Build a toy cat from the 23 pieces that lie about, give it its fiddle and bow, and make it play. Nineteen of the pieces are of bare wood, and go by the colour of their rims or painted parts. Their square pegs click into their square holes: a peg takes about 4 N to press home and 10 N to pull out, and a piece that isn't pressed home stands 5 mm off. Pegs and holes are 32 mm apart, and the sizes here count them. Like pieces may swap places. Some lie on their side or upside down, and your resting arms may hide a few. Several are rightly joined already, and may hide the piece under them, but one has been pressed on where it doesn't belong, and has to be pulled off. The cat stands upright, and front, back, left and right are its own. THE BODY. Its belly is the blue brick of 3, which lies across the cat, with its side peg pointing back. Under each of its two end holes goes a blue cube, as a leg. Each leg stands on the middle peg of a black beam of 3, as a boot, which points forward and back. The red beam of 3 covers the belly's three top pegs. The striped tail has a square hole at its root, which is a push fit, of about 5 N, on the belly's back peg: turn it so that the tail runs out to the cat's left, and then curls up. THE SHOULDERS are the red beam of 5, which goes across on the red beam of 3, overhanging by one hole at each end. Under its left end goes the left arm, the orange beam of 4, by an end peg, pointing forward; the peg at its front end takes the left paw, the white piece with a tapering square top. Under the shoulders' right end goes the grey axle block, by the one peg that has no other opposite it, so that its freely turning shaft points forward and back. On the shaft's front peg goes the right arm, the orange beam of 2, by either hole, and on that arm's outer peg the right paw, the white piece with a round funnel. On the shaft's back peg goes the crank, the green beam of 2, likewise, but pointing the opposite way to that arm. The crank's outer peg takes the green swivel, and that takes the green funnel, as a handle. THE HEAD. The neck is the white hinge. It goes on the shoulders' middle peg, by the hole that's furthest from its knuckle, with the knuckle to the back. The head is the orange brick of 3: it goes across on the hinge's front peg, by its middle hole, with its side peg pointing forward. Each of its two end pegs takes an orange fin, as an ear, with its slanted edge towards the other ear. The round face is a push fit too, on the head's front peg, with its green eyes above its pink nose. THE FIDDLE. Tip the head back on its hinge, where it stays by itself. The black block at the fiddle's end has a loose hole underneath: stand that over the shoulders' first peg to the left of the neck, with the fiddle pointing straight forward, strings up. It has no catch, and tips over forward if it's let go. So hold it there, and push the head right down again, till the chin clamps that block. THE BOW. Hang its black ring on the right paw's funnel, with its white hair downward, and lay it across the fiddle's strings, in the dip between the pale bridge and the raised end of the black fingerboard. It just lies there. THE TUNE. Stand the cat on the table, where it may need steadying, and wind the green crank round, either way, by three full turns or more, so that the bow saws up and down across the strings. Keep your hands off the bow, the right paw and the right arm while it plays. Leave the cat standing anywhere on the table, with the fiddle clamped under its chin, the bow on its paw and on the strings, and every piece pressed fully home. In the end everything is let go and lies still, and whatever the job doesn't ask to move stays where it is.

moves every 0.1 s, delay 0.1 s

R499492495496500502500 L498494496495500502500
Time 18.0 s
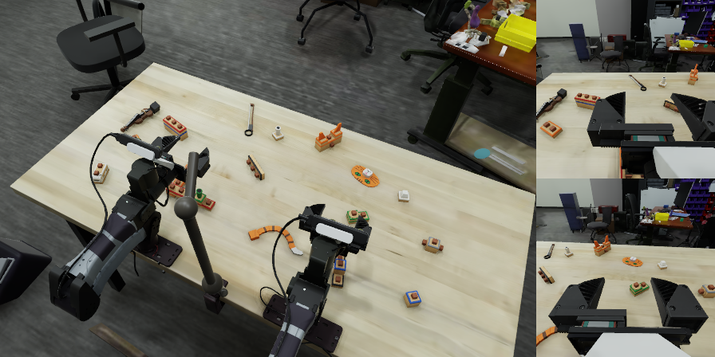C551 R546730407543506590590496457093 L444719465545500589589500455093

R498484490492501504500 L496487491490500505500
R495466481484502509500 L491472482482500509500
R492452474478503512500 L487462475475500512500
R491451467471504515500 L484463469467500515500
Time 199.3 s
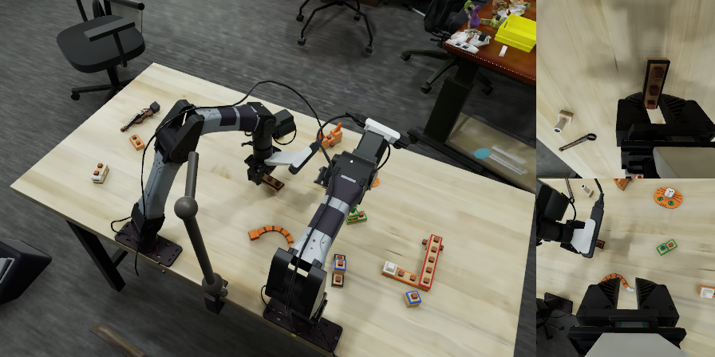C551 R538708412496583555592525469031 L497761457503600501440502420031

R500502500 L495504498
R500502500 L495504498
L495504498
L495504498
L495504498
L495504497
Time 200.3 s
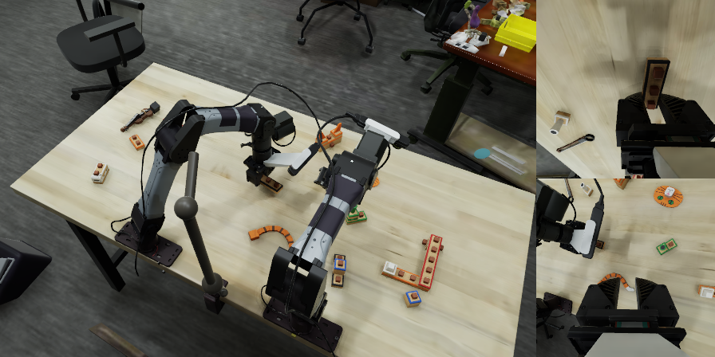C551 R538709411496584555592525469031 L496762457501600501440501420031

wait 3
L499504500
L499508500
L500511501
L501512502501500501490
L502510502
L502508502
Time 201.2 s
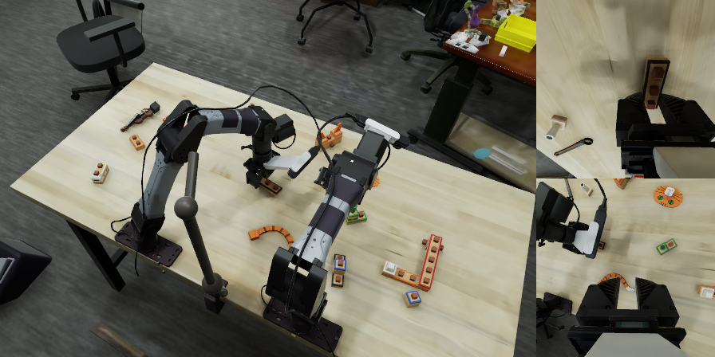C551 R538709411496584555592525469031 L496765457500600500440500420031

L501507501
L501506501
L501504501
L501503501
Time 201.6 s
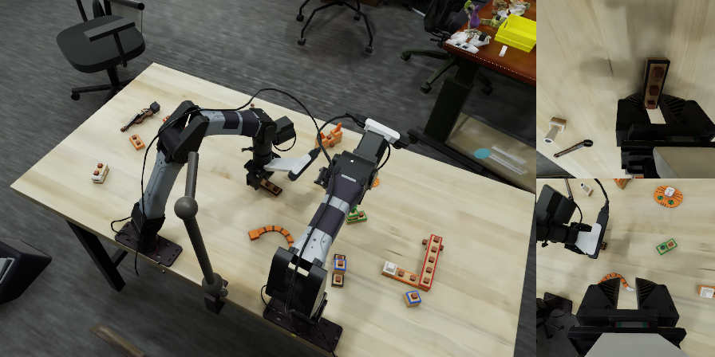C551 R538709411496584555592525469031 L496766457499600501440500420031

L501503501
L501503501
L500503501
L501503501
L501503501
L501503501
R509505496497504501500 L501503501500500500521
R517509492494508501500 L501503501500500500521
R534518484490515501500 L501493501500500499519
R546524477487520501500 L501483502
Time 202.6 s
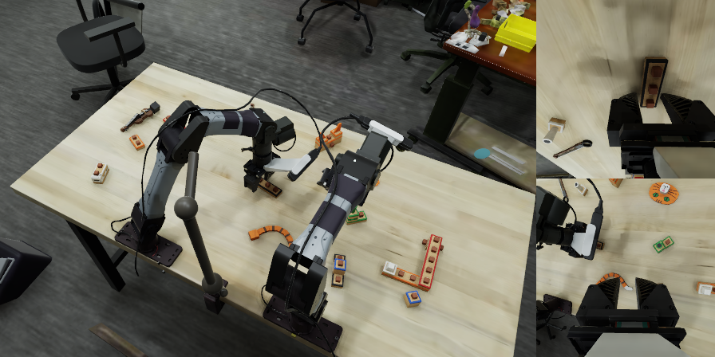C551 R542711410498586551589524462031 L496766457499600501440500420050

R556529465484526500500 L493466503503492498500
R558534455483528500500 L486450503505485497500
R557536446483530499508 L466441504509473494500
R554539440483530499508 L451435506512463491500
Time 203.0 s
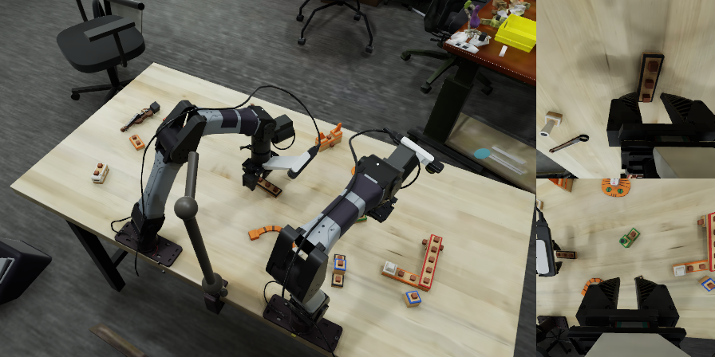C551 R559718401510592538577517438033 L494761456498600502444500417051

R552539439484530497513 L440442508512456490500
R553538439485530496509 L441450511511453490500
R549536440488529495513 L446459511510452489500
R546535440491528494509 L448462509509452488500
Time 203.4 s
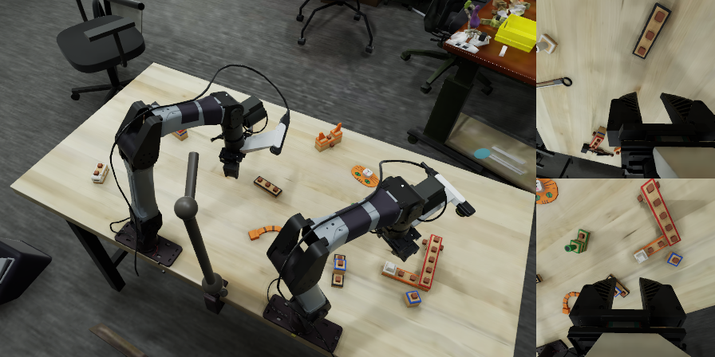C551 R575729382520596518553505415049 L477744459504599513481514403051

R536532446494525494506 L449463508509452486500
R529528452496522495500 L451461508509453485500
R522526468498516495500 L452463506509453484500
R517525479499511496500 L453465504508454483500
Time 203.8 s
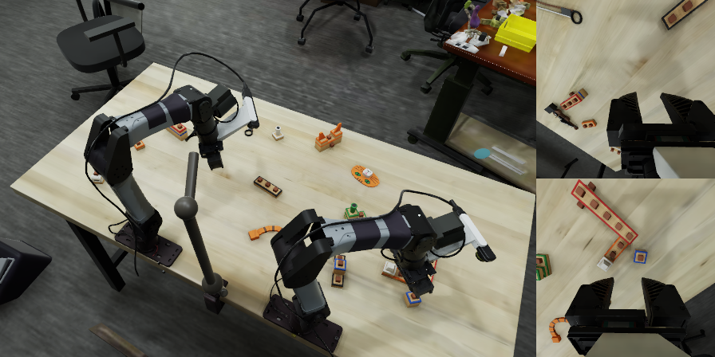C551 R585739366526596505529497404056 L461734462507597523528521406051

R512524490499507497500 L456470501506457483500
R510521496500504498500 L459472500505460483500
R508517498500503498500 L467477498504466485500
R506515498500503499500 L472480497503470486500
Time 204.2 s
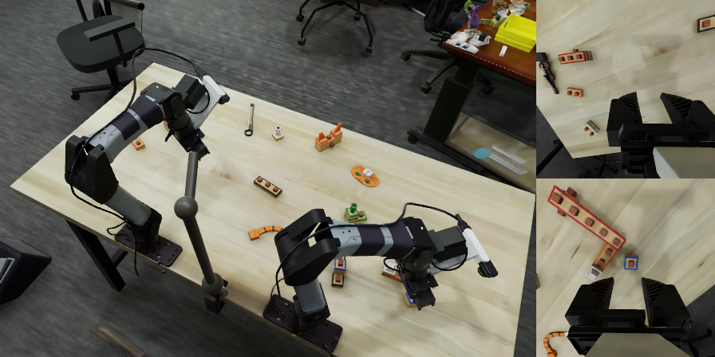C551 R588746363528596503524496403056 L444723464508594534570519431051

R503511497 L480484497503476487500
R502508497 L485486498503480488500
R500506497 L493489499503487491500
R499506497 L498492499502492493500
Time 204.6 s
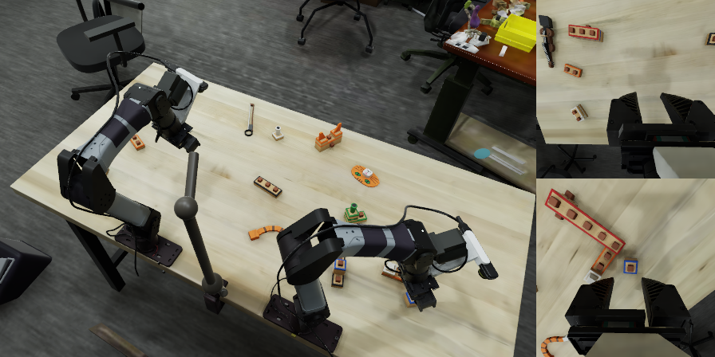C551 R589747363529596503524496403056 L438721464509593536583513446051

R498507497 L501493500502496495500
R498507497 L501493501503497496500
R498507497 L500493502504498496500
R498507497 L501493502504498496500
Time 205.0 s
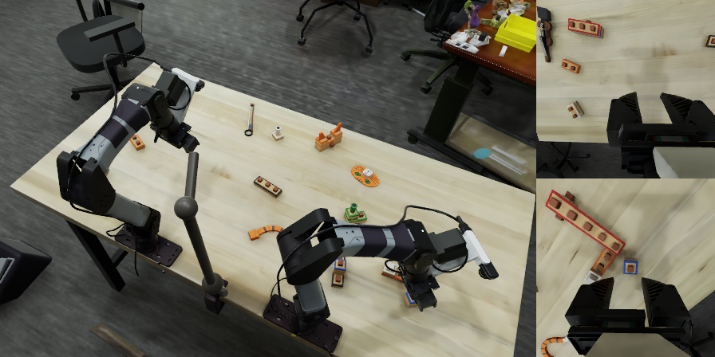C551 R589747363529596503524496403056 L438720464509593535585511449051

R498507497 L501493502504498496500
R498505497 L501492503504498496500
R499503497 L501492503504498496500
L501492503504498496500
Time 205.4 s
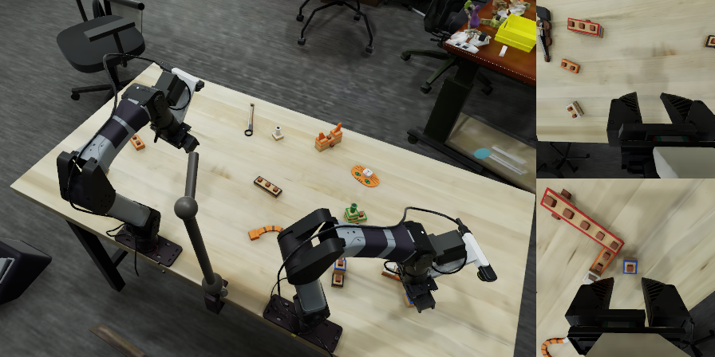C551 R589749363528596503522496403056 L438721464509593535585511449051

L501492503504498497500
L501492503504498497500
L501492503504498497500
L501492503504498497500
L501492503504498497500
L501492503504498497500
L501492503504498497500
L501493503504499497500
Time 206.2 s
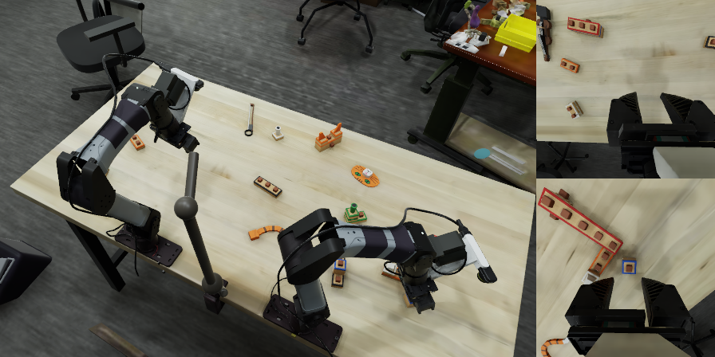C551 R589749362528596502522496402056 L438720463510593535586510450051

L501494503503499498500
L501496504503499498500
L501497504
L501497504
L501497503
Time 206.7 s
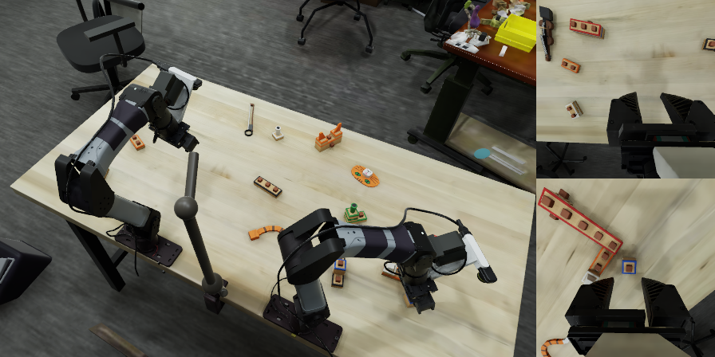C551 R589749362528596502522496402056 L437719463511592537586510451051

L501498503
L501499503
L501499502
L501500502
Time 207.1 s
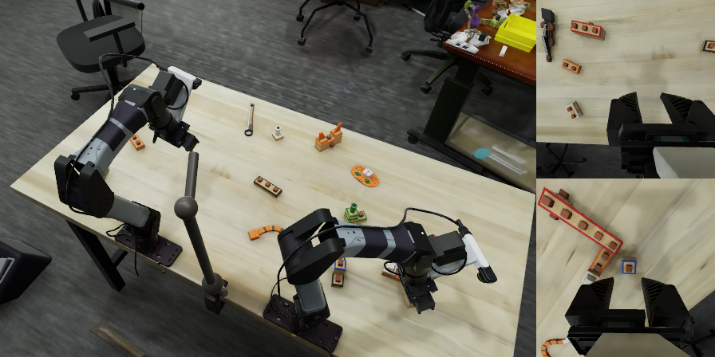C551 R589749362528596502522496402056 L438719464511592538587510451051

hold
R502507500500501499500
R503514499500503499500
R504520499500503500500
R507520500500503499500
R509520500
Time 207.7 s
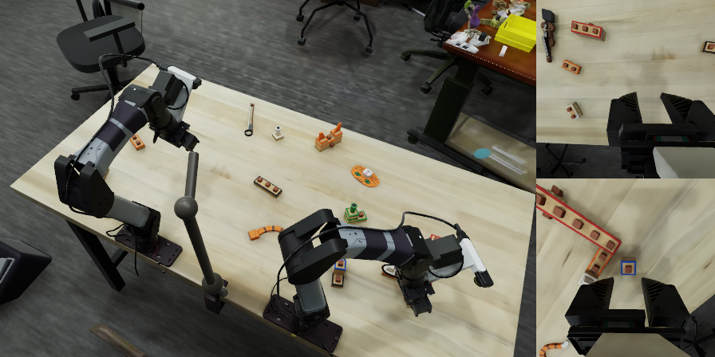C551 R588753362528596502519496402056 L438719464511592538587510451051

R508518501500502499500
R508515501
R508514501
R506512501
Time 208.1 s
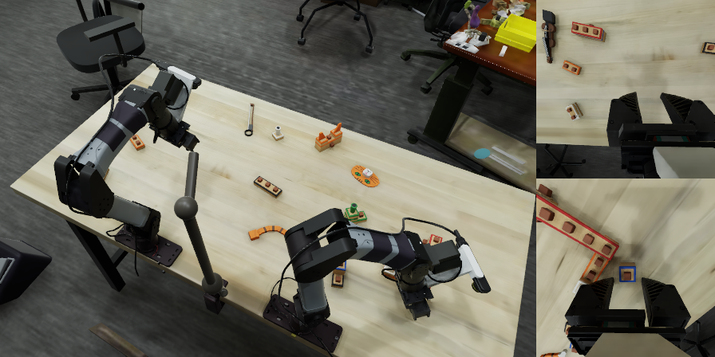C551 R590759362528596501518496402056 L438719464512591539587510451051

R505511501
R504507501
R504505501
R502503501
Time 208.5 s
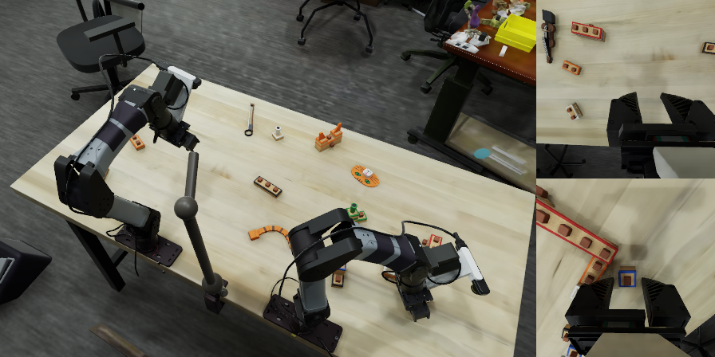C551 R590761362529596501517496402056 L438719464512591539587510451051

R501503500
R500503500
R500503500
R500503500
R500503500
R500503500
